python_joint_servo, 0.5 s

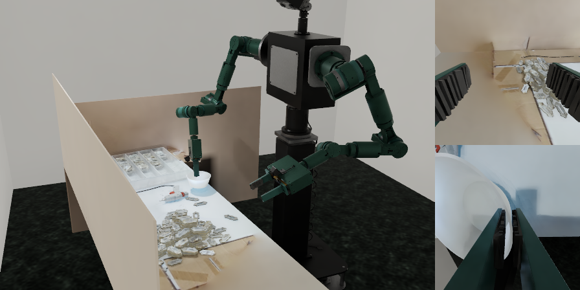R joints -79 75 74 -92 32 86 41, 372 -183 61, 5 32 -95, -15 -94 -32, 7. L joints 117 99 -91 -122 26 28 -23, 352 468 263, 93 0 -38, 1 -100 3, 80. Camera 944 1679 916, -32 -88 -34, -94 34 0
right.servo_j([-1.373, 1.315, 1.295, -1.611, 0.558, 1.506, 0.719])
right.gripper.move(0.007)
left.servo_j([2.050, 1.720, -1.590, -2.130, 0.451, 0.485, -0.404])
left.gripper.move(0.080)

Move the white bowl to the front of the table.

right.servo_j([-1.373, 1.322, 1.293, -1.581, 0.549, 1.489, 0.712])
right.gripper.move(0.001)
